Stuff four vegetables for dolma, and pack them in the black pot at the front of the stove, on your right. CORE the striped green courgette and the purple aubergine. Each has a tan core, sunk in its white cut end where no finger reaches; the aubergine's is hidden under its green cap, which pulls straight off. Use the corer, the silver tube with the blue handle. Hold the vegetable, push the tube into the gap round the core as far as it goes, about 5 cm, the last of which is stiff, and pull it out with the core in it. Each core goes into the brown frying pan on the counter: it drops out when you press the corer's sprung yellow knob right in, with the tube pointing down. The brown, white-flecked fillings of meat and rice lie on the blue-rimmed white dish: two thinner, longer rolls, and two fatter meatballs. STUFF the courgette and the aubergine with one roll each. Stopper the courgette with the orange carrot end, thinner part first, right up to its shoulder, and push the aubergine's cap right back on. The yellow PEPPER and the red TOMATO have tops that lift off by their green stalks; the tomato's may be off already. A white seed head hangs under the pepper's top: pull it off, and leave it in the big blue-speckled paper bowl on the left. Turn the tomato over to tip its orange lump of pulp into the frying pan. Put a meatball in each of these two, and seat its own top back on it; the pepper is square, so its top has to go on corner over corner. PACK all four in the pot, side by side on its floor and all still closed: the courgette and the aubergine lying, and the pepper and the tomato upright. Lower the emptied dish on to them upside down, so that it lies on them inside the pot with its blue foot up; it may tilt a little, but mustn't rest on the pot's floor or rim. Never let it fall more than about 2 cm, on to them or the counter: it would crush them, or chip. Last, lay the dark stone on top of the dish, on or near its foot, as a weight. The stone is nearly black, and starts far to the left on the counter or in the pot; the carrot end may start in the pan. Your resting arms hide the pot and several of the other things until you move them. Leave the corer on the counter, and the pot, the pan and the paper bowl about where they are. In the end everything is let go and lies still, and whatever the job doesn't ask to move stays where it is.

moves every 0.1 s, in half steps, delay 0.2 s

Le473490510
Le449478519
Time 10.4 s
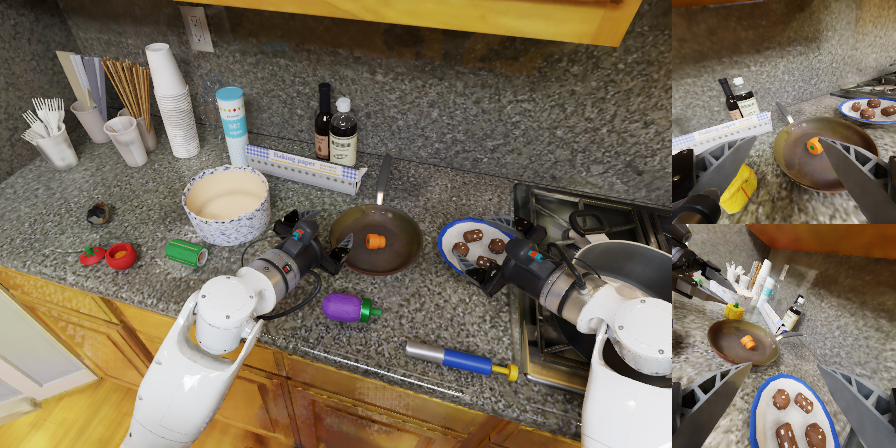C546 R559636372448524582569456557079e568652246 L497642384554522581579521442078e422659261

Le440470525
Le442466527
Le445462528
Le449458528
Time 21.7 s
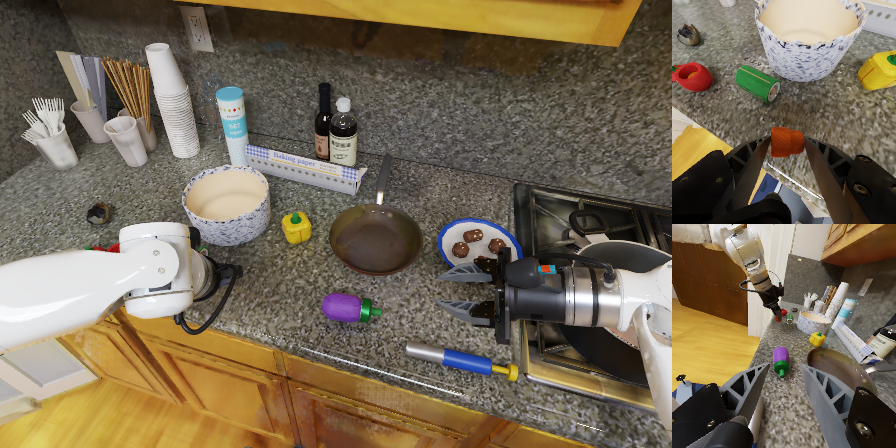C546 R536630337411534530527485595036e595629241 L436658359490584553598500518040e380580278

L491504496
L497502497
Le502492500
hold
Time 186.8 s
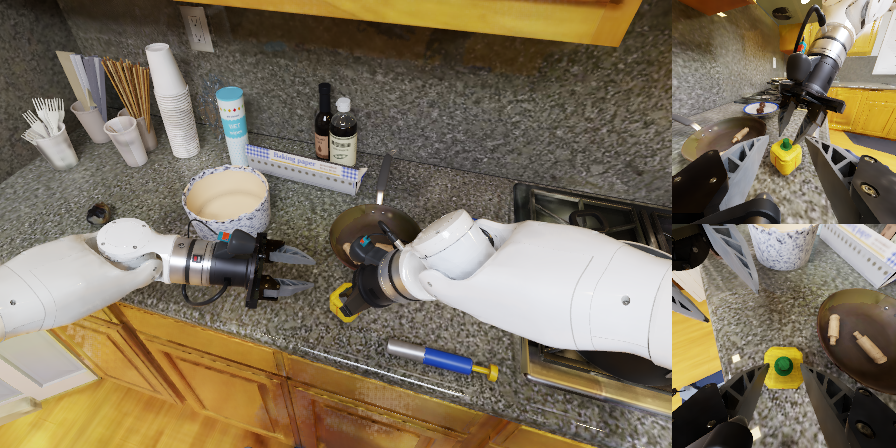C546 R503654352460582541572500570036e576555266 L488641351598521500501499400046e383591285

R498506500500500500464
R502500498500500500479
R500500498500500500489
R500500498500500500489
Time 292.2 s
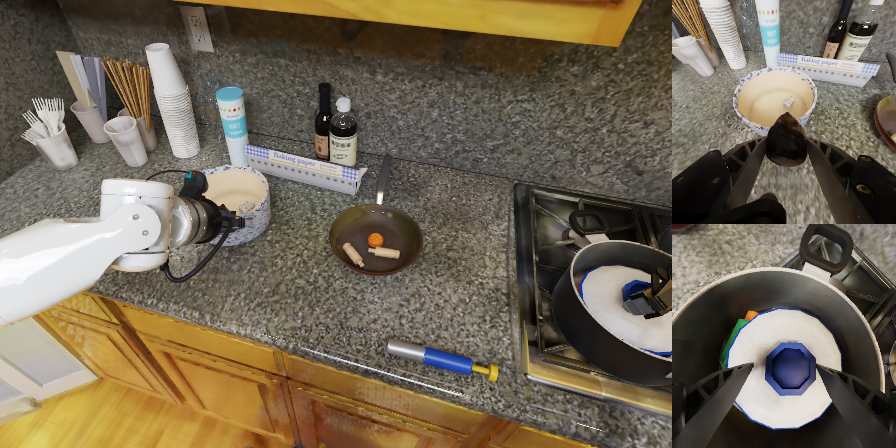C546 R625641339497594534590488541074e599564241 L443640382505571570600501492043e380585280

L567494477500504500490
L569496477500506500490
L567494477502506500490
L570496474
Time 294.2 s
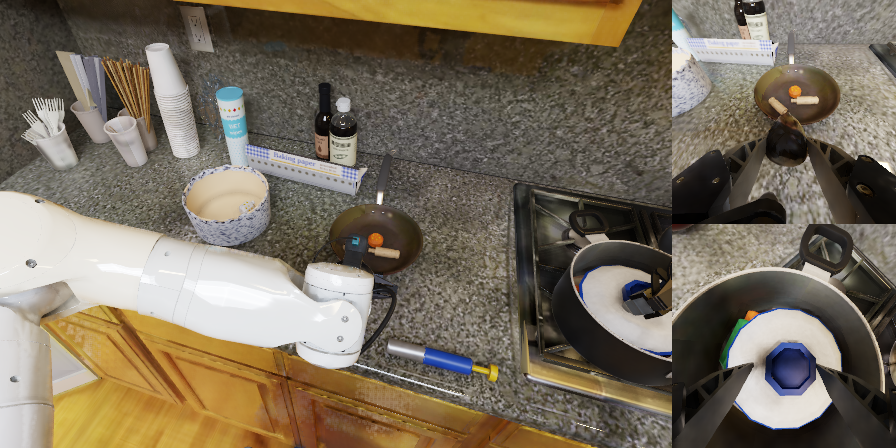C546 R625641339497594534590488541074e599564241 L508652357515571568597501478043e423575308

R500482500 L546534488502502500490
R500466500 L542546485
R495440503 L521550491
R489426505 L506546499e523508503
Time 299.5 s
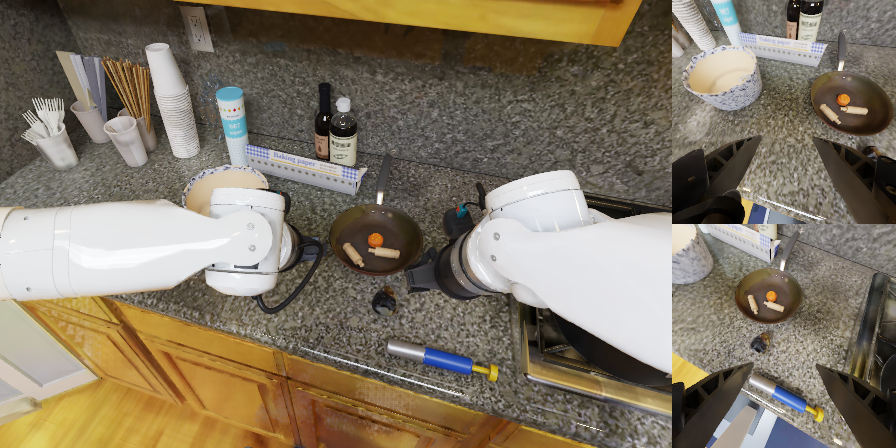C546 R537632342496587549599498512075e570534240 L475638363504579561600500492065e400564293

R454548496498504502500e497516542 L451482519496494501500
R454546494 L455482518498494500500
R462542494498502502500 L461484517498494500500
R476526495 L476490511
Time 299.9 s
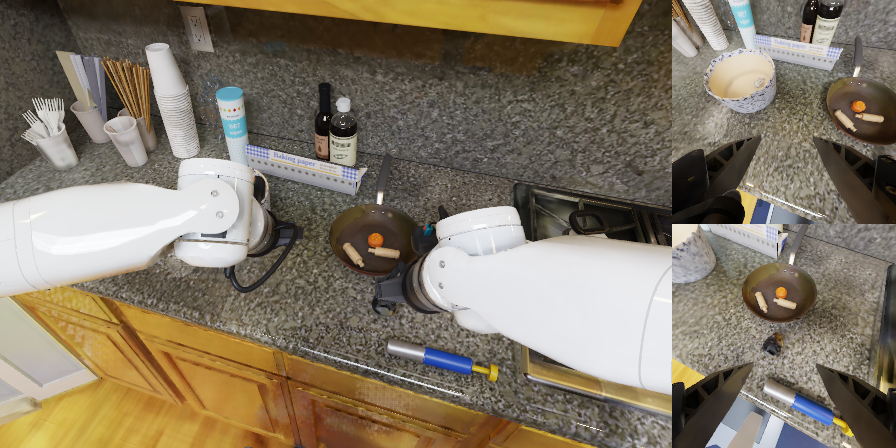C546 R528641342496587550600499510075e567535247 L465634366502581559600501496065e395565289

R483524496e515522523 L480492511500496500500
R484524501e520528528 L477494507
R482526500 L477494507498496500500
R488520501500502502500 L483494508
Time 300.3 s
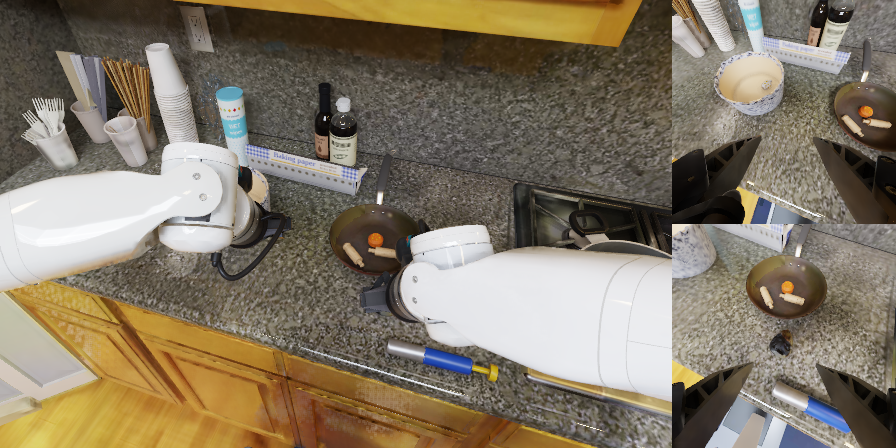C546 R524646342497587550600499509075e566537252 L461632368501581558600500498065e393566288

R493516504 L487494507
R496520499e520524518 L487496505
R496518499e527528519 L487496505
R494518499 L487496505e501492496
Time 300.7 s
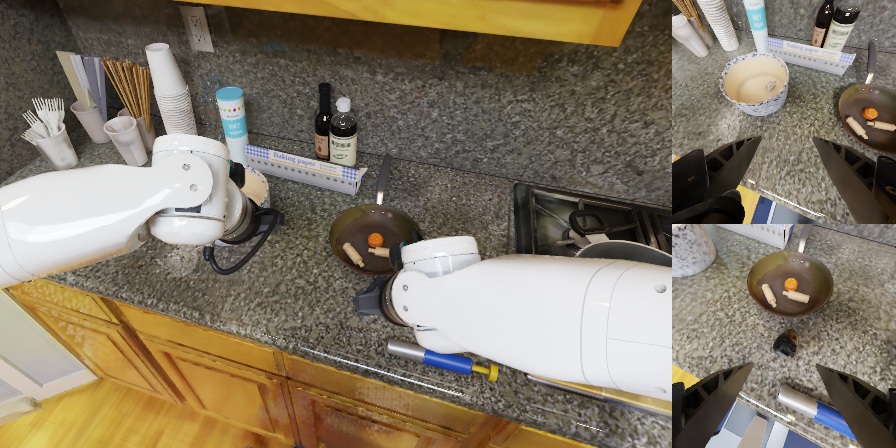C546 R522649343497586551600499508075e568540256 L458631369500582558600500500065e392566287

R497516503 L487496507498498500500e501490496
R498510502 L491496504
R498504502e514514507 L497496503
Re513514505
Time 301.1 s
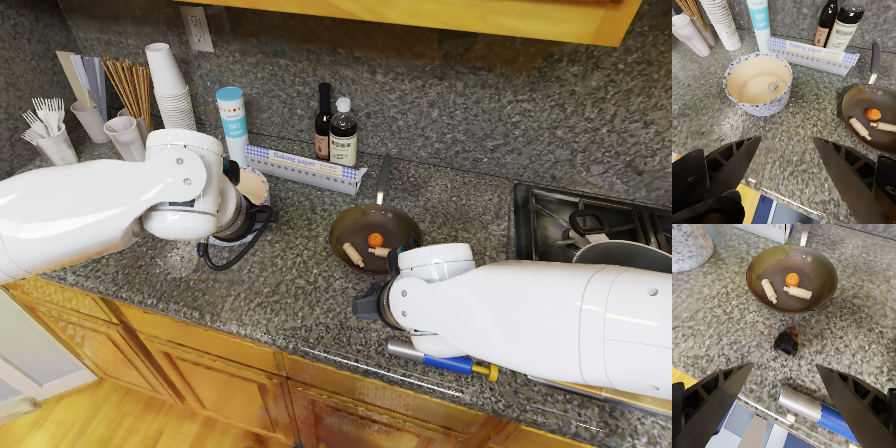C546 R521652343496587550600500508075e570543258 L456631370500582557600500500065e391565286

L497500503
L497500503
L496500501
L496500501
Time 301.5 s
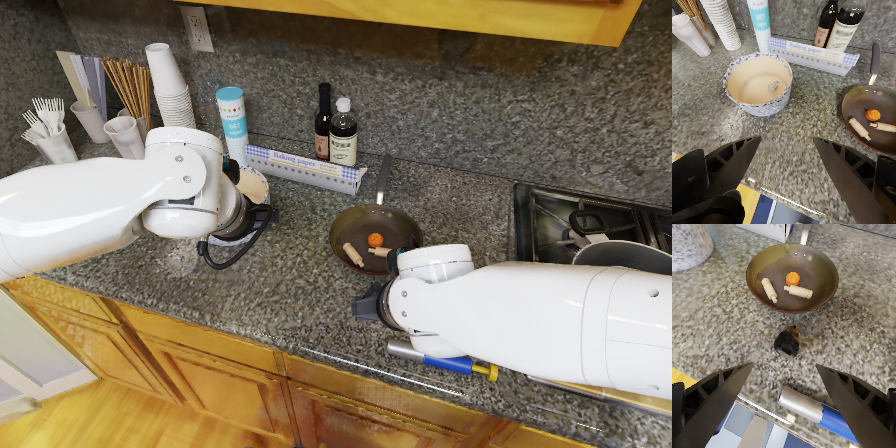C546 R521652343496587550600500508075e571545259 L456630370499582557600501500065e392565286

L496500501
L496500501
L496500501
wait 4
R503514512
R503526524
R503546534
R505558540e500548547
R503560532e502550545
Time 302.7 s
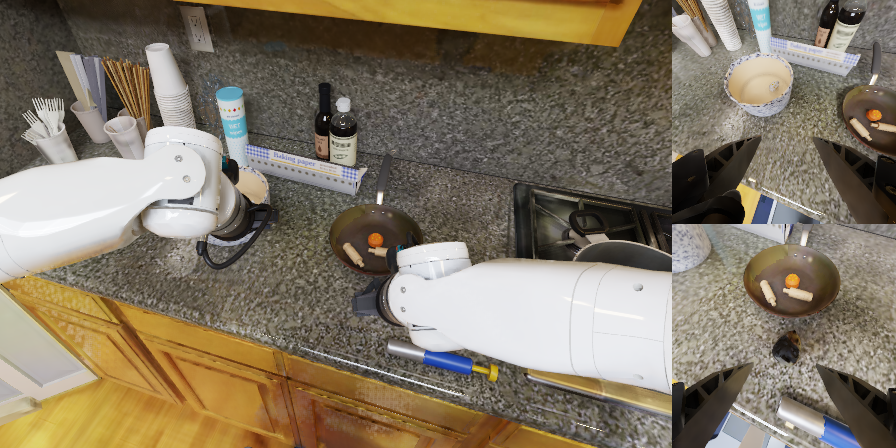C546 R521656348496586551600500508075e571548263 L456630370499582557600501500065e391565286

R496556521
R493540516
R496532511
R501518504498500500460
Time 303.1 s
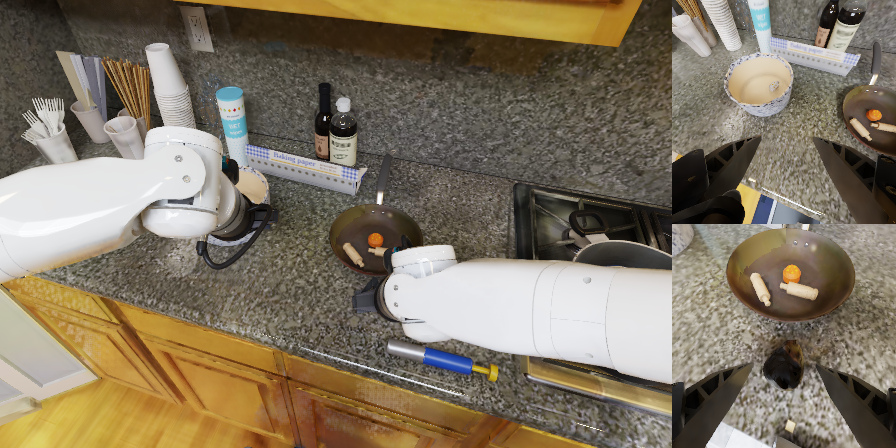C546 R522665354496586550600500508075e570555269 L456630370499582557600501500065e391565286

R502508500498500500460
R500502500500500500460
R500502498500500500460
R500502498500500500460
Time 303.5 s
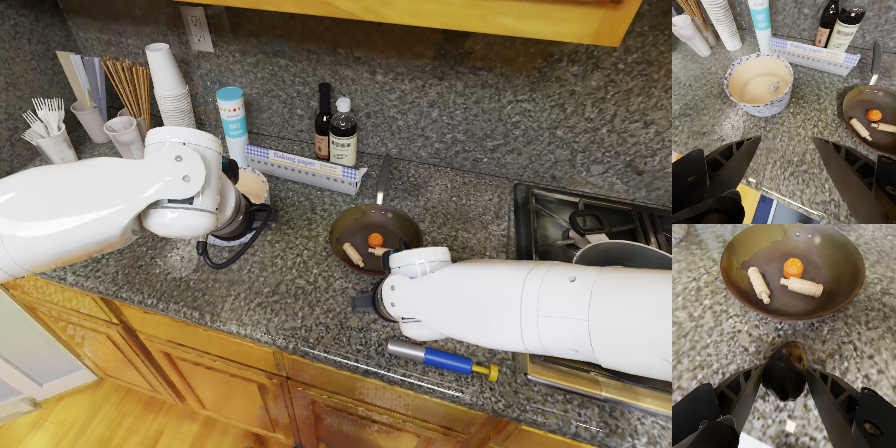C546 R521668355496587550600500508042e570557271 L456630370499582557600501500065e391565286

R500502498500500500460
R502486498
R502470498
R514436499
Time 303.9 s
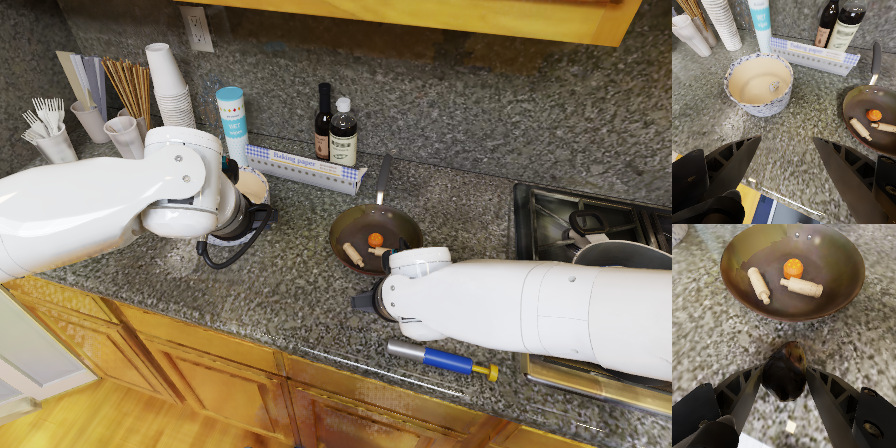C546 R521668355496587550600500508042e570556271 L456630370499582557600501500065e391565286

R522410499e535474455
R543396499e548478440
R554396494
R564400492
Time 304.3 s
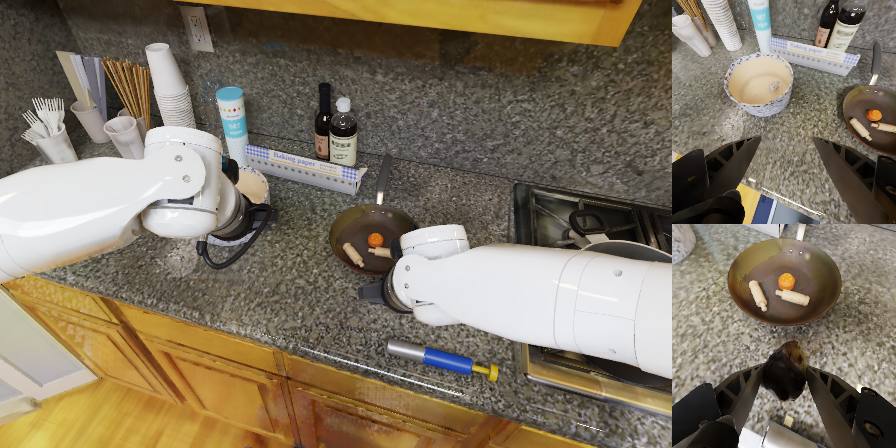C546 R527654353496587548600500509042e575552263 L456630370499582557600501500065e391565286

R564402492
R562422493
R558436494e538506451
R559450491e538512457
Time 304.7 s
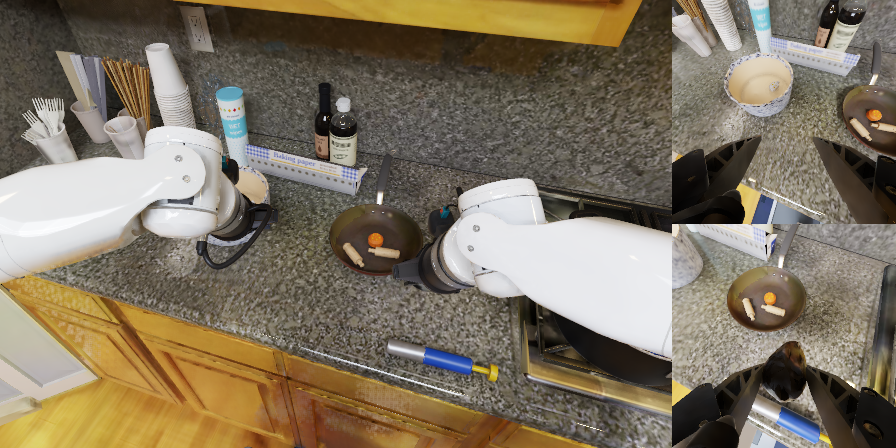C546 R538638350496587549600500509042e583549251 L456630370499582557600501500065e391565286

R560456493
R562464493
R565472490
R565478490
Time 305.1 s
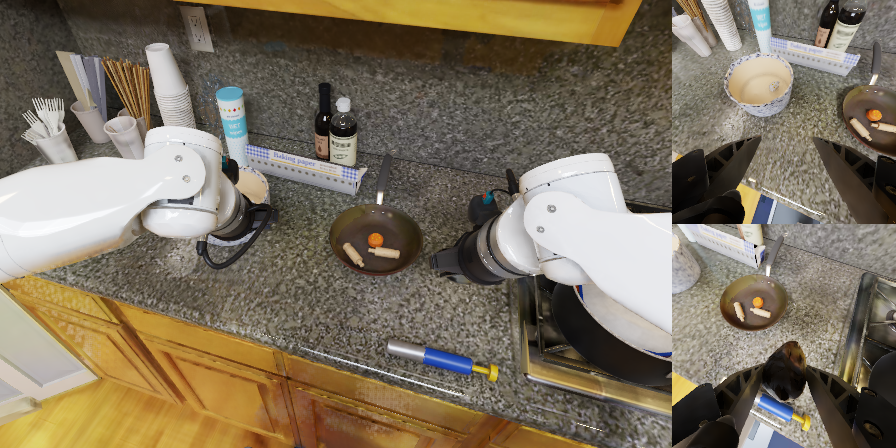C546 R551629347496587549600500509042e590551241 L456630370499582557600501500065e391565286

R567484489
R569490487
R567492487e519514463
R567494487e513510464
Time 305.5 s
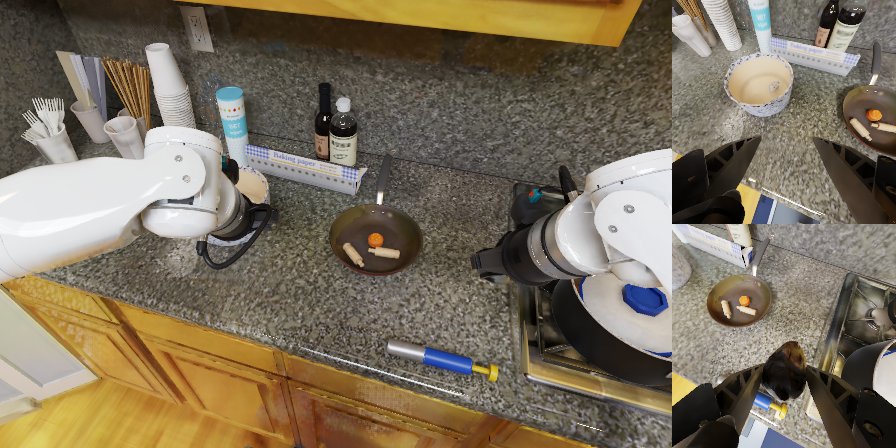C546 R563627345496587549600499509042e596555235 L456630370499582557600501500065e391565286

R571492487
R569492487
R567492487
R567494487e506508472
